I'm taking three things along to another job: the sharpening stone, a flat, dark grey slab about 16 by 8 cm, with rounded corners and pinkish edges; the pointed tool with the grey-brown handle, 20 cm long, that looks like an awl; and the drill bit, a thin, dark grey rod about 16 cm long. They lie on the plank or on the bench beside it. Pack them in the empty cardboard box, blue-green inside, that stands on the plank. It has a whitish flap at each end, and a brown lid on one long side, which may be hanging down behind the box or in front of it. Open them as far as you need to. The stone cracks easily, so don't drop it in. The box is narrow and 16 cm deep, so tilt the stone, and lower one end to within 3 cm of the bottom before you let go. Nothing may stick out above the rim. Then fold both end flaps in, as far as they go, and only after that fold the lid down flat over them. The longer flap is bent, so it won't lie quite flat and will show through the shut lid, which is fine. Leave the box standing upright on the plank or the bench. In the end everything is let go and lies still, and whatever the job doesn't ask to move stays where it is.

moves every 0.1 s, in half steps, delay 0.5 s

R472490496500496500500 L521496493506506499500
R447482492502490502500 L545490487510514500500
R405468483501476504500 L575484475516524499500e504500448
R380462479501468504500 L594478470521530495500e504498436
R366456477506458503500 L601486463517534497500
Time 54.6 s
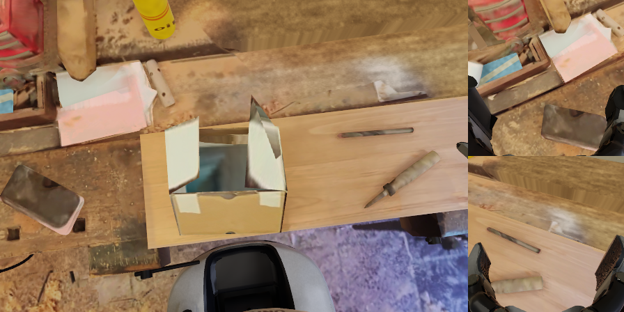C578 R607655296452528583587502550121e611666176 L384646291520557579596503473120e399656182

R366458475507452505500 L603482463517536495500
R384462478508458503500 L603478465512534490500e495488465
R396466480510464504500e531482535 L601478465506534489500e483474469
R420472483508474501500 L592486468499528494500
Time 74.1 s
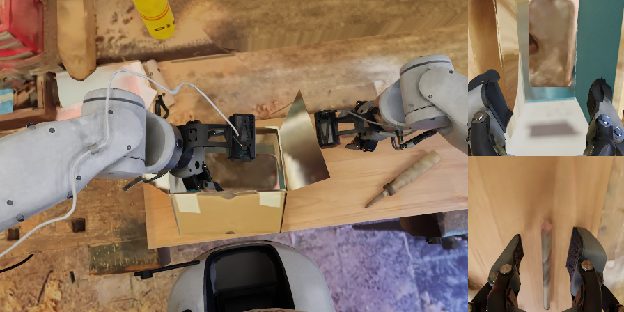C578 R561696300478598499492499600051e626613245 L492665280547588504502503400085e409572231

hold
R500498500500500500460
R500500500500500500460
R500500500500500500463
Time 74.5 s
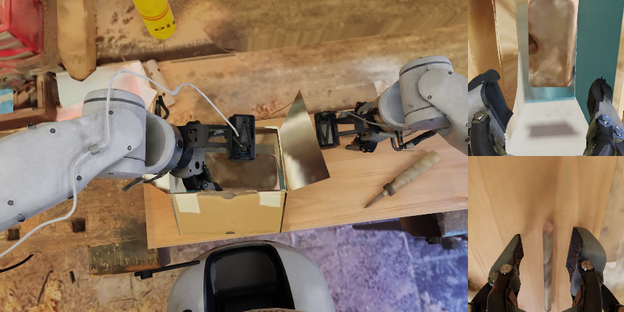C578 R561696299478598499492500600051e626613245 L492665280547588504501503400085e409572231

R500500500500500500482
hold
hold
hold
R500474500 L500478500
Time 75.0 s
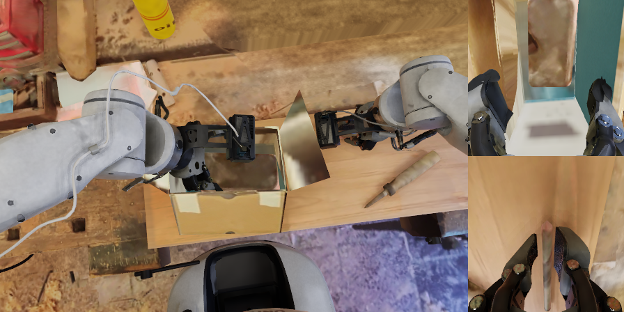C578 R561696299478598499492499600005e626613245 L492665280547588504501503400085e409572231

R500448500 L500456500
R492410501 L501436504
R484386500 L501426504
R478368499501502516496 L502434529517488507507
R478364497501506531496 L500446551530474513507e501474478
R471370493501508531496 L501450549534474513511e503478482
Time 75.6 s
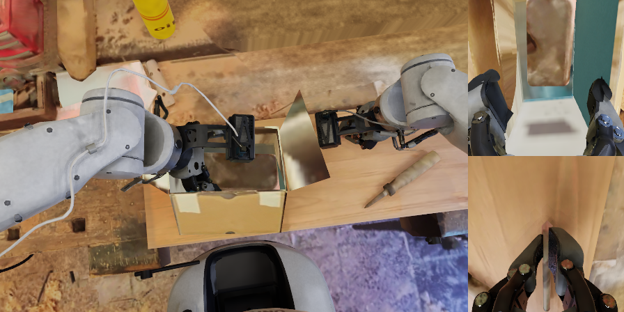C578 R561692299478598498492500600005e626611244 L492661279547588503502502400085e409570230

R455374489502506529496 L499448546535476511508
R434384484502504527496 L488444549539478512511
R422394482502504525496 L482444550541480510508
R404410477503500521496 L466440549542484506512
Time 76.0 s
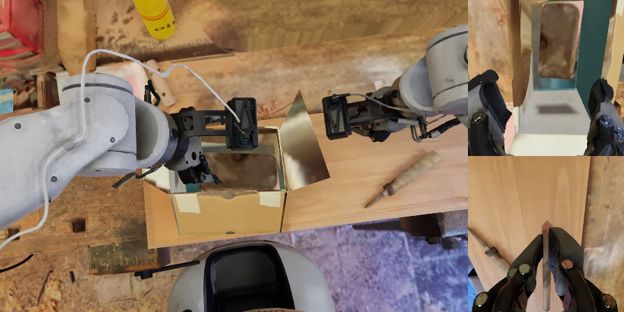C578 R557667297468595497494501600005e628605242 L491649285541589517511513402091e410565225

R395418476503498519496e475484531 L452436549544490505508e467504467
R387432470504496515496e466486539 L431436542543502497511e429532449
R381444469502496514496 L416442530538514492508
R378458467502496512496 L405460514528524486505
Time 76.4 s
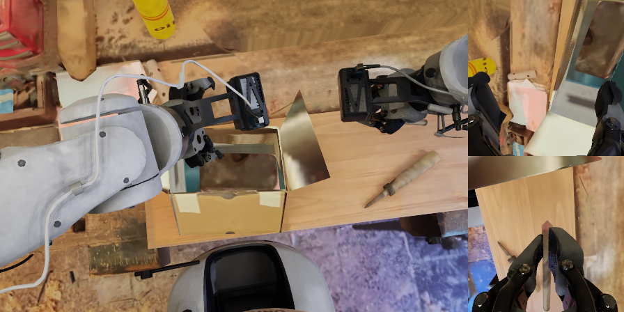C578 R544644294449586498499502600005e629601240 L489638296529583548526541413104e409561220

R376464467502496510496 L405474499521532483500
R374476466503496509496 L409492488513534480500
R372484466503496509496e422500557 L416500483507534479500e446602431
R387500470501498508496e429516552 L430522471500534476500e465586452
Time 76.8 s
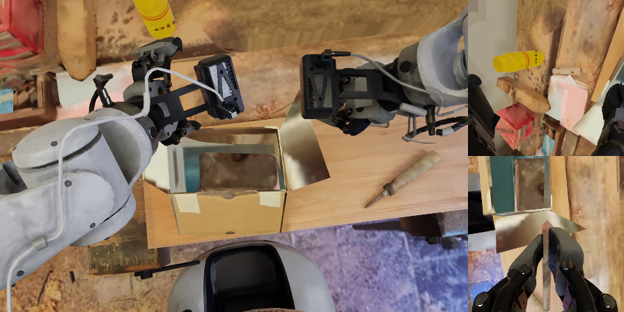C578 R525631290440580500499500600005e623597246 L478626305529566569526564428116e401564212

R397514470496498510496 L443534465494532473500
R430526479496500510496 L472556461486522475500
R456532483496500510496 L496570461481512479500
R483524491 L515560466482504485500
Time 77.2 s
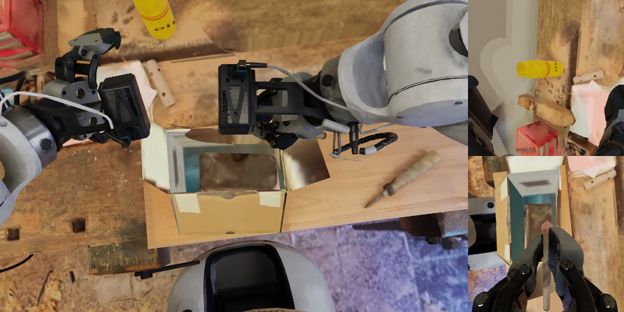C578 R499624284435576501499498600005e612593255 L461622303555551566515572432119e384580195

R495510493 L517544480485496492500
L514520490492498497500
L505508497
hold
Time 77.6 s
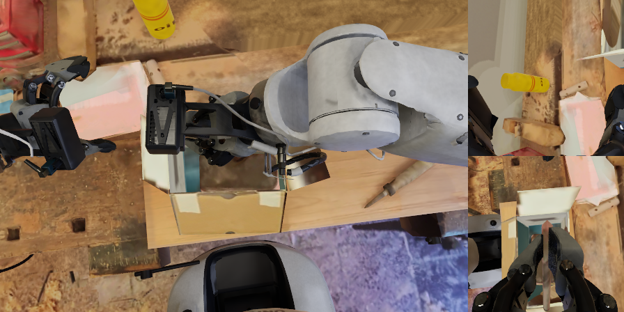C578 R480628280428570500499499600005e601595263 L454632294577541548512564424119e380592189

hold
R507532497
R513564496
R521604497
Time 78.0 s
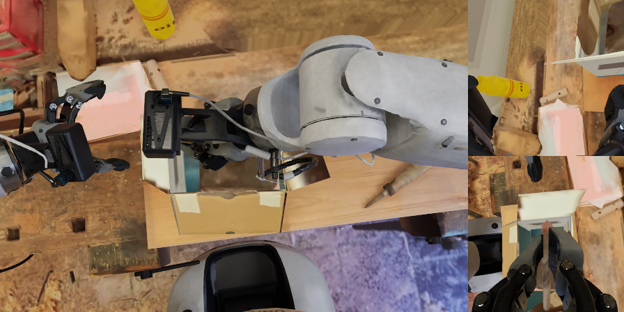C578 R479629279428570499499500600005e601597263 L456637291578542546516559420119e380594189

R523622497
R525630496e524580492
R525626496e520584489
R517594495
R515568494
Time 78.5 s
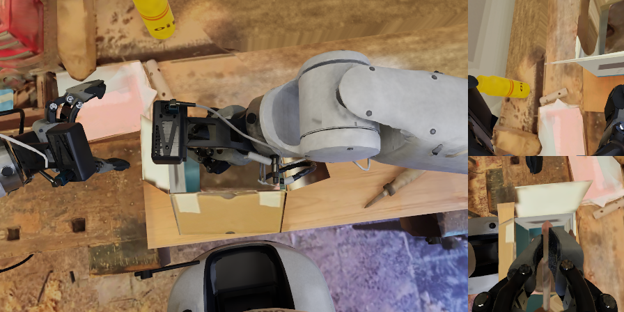C578 R480637279428569500499499600005e602601263 L456637291578542546516559420119e380594189

R509534497500500500526
R504514499500500500526
R502500500500500500519
hold
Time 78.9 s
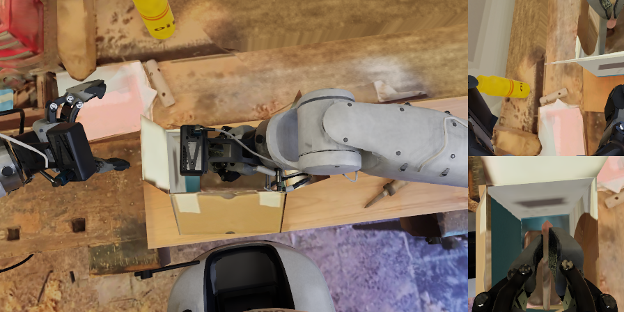C578 R484662279428570500499499600005e606614262 L456637291578542546516559420119e380594189

hold
hold
hold
hold
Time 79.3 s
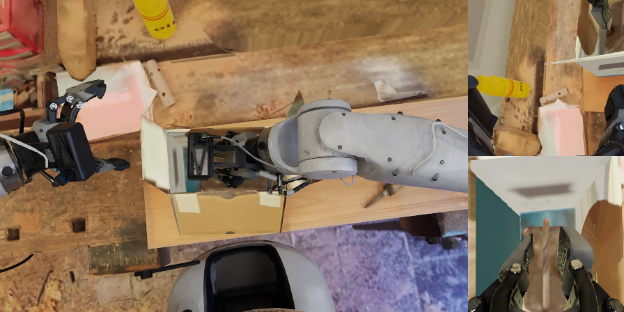C578 R485668279428569499498499600028e607617261 L456637291578542546516558420119e380594189

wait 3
R500478500
R500456500
R498424502
R498406502
R502418502508516489507e491470507
R506442499512530478507e476464512
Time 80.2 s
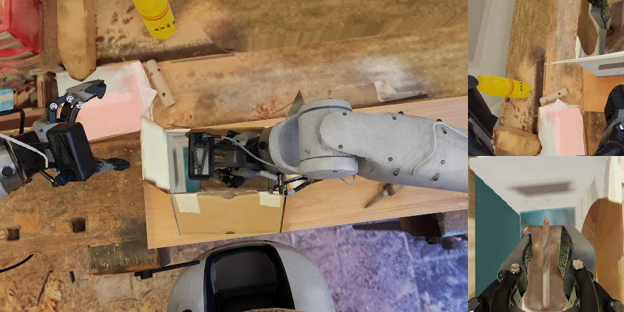C578 R486667278429570499499500600029e607616261 L456637291578542546516558420119e380594189

R509454481508532475510
R516458486506534473507
R522462487502534472510
R526464490498534473507
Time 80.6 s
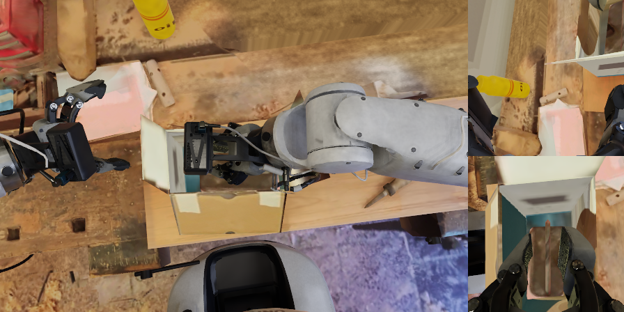C578 R487653279430572502502500600031e607611261 L456637291578542546516558420119e380594189

R531470493494536475510
R535474497492538476507
R541478498489538478510
R545482499489540480507e483428479
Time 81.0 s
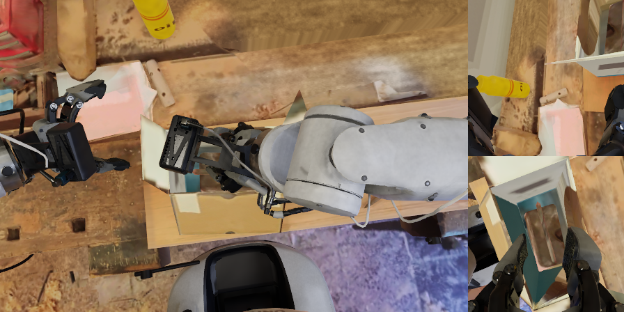C578 R492644277453585522531493595044e600600264 L456637291578542546516558420119e380594189

R547486499487540480500e490428474
R552486504487540480500
R554490502482542483500
R556494503482542485500
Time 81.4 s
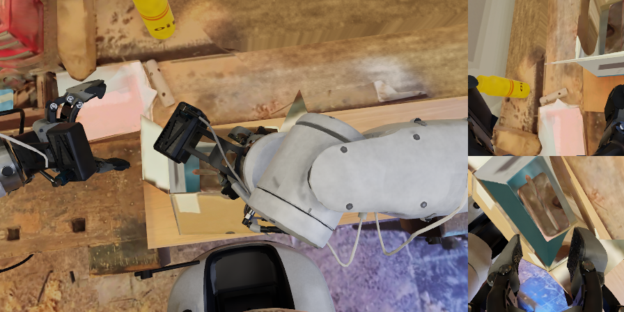C578 R499640276473593526552492585054e594589264 L456637291578542546516558420119e380594189

R560496505484542485500
R564498506482542485500e501442458
R566500506482542485500e502448460
R569502511484544485500
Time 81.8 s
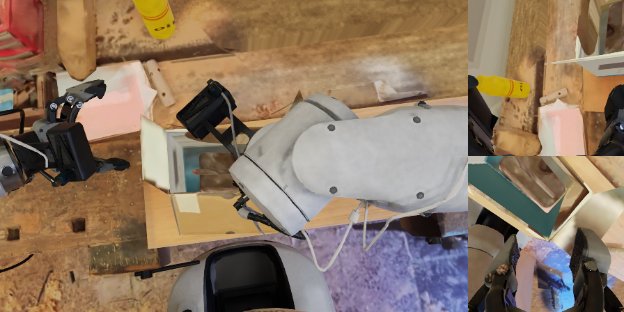C578 R510638275494598519574492567059e592578259 L456637291578542546516558420119e380594189

R570506507484544487500
R572510505483546489500
R576512506483546491500
R580514508483546491500
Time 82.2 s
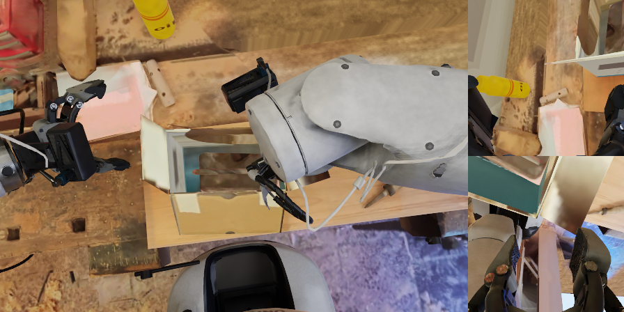C578 R522637274508600503590492543059e593568253 L456637291578542546516558420119e380594189

R582520509483546493500
R584522509485548494500
R588528510487548494500e510484475
R593532512489548494500
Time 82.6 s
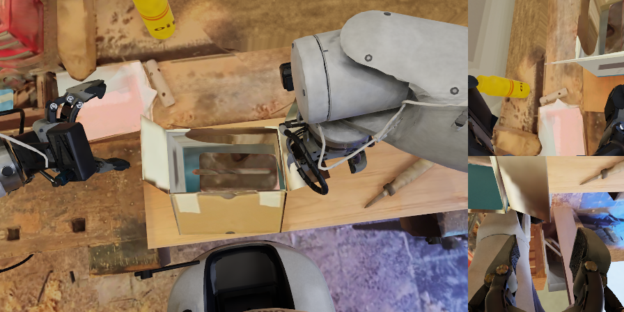C578 R536639274514598486598488514059e595562246 L456637291578542546516558420119e380594189

R599540513491550495500
R601546514492550497500e525504486
R607554515498548498500
R613562517504548499500
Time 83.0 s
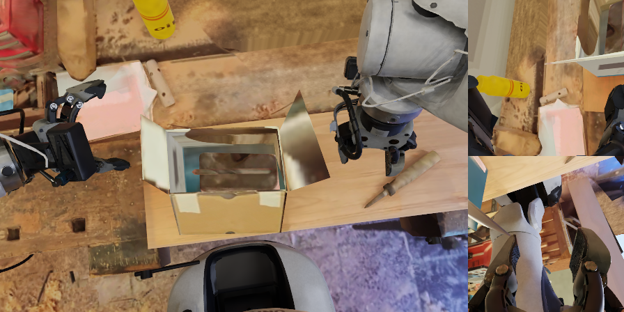C578 R555644275509594467596483479059e599560242 L456637291578542546516558420119e380594189

R606570519512546502500e558528477
R602576522518542501500e565536470
R586572519524532502500
R571570515526524502500
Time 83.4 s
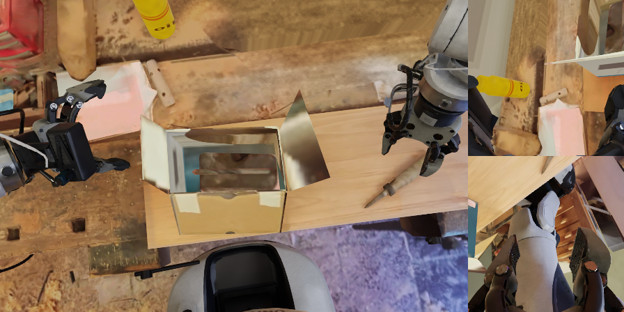C578 R575654278499592462583479448059e605561238 L456637291578542546516558420119e380594189

R543550511522516503500e538522465
R525536508518510503500e511500479
R518516503509504497500
R507504497
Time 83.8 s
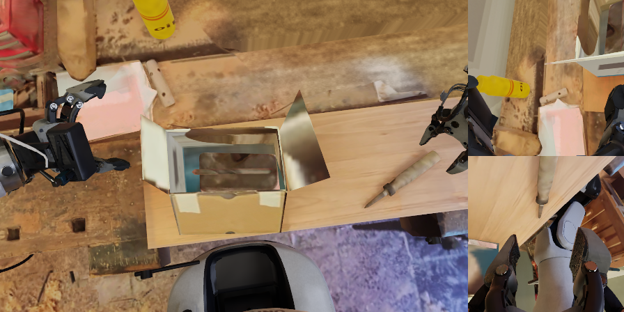C578 R596669283489597476564489424059e617567233 L456637291578542546516558420119e380594189

hold
hold
R504540499
R506578499
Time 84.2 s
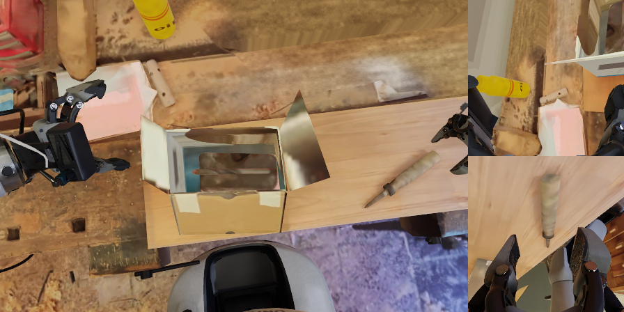C578 R602677286486598490558500419059e624572227 L456637291578542546516558420119e380594189

R503586494e492524541
R501574496e481514544
R509550495
R505532495
R502514502
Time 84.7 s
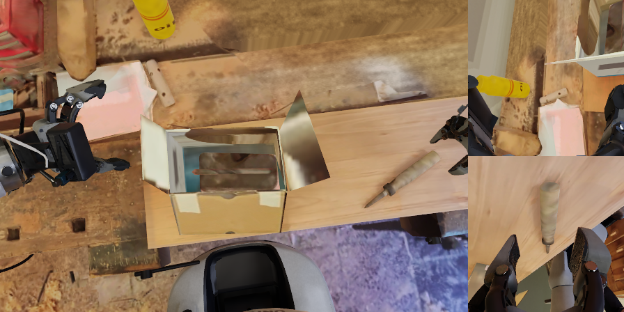C578 R603682286487599491558500419059e625574229 L456637291578542546516558420119e380594189

R502506500e491494509
Re489490506
R504500499
hold
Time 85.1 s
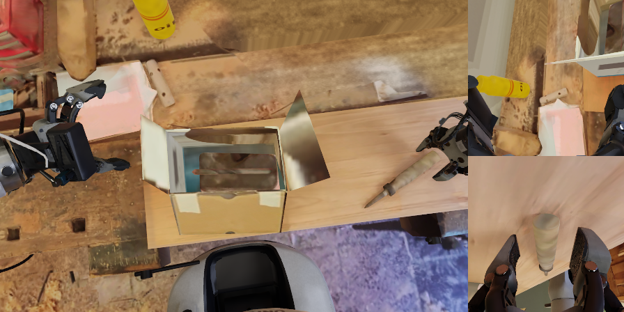C578 R603695285486599490558500419059e623578235 L456637291578542546516558420119e380594189

hold
hold
hold
R502500500502502500460
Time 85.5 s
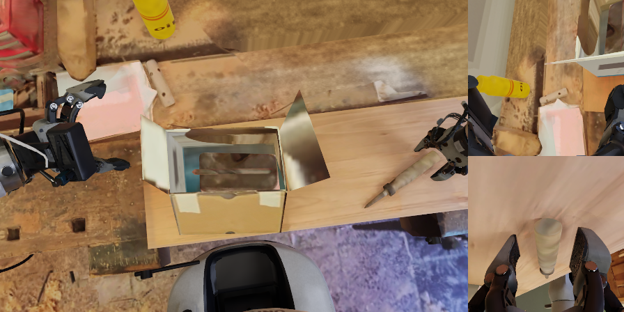C578 R603696285486598490558500419059e622578237 L456637291578542546516558420119e380594189

R502500500502502500460
R498500500500500502460
R498500500500500502473
R500500502500500500487
R500500500500500500489
R500500500500500500489
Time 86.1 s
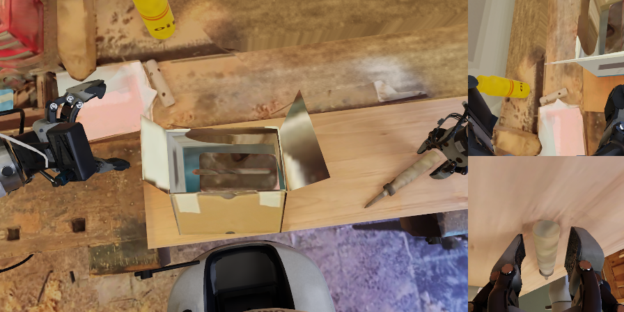C578 R604696285487599490558500418037e622578237 L456637291578542546516558420119e380594189

R500500500500500500489
R500474500
R500448500
R491410503
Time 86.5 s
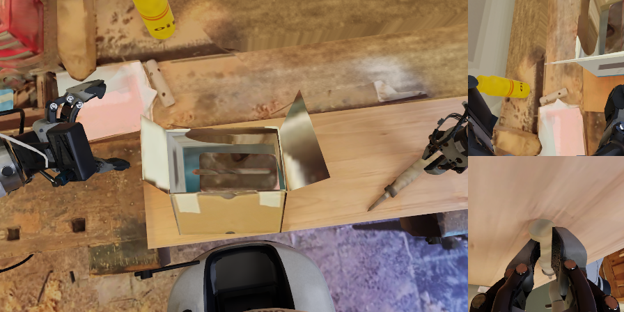C578 R603696285486598490558500418012e622577236 L456637291578542546516558420119e380594189

R486388502e454418469
R453386505508480501490e440412468
R431396499512460500490
R414404495514452504490
R413406499514452504490
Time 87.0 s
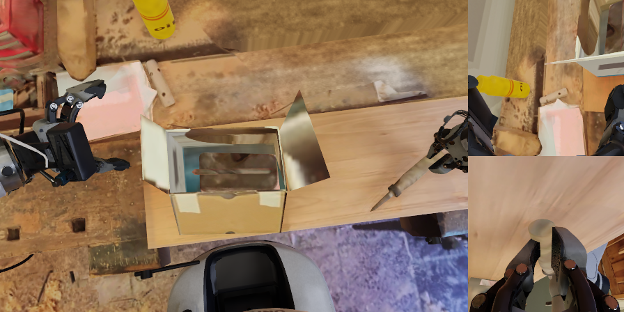C578 R603689285486598489557500418012e621573234 L456637291578542546516558420119e380594189

R411412498514452504490e461458466
R409416498514452504490e464466468
R412422496514452502490
R411426498516452504490
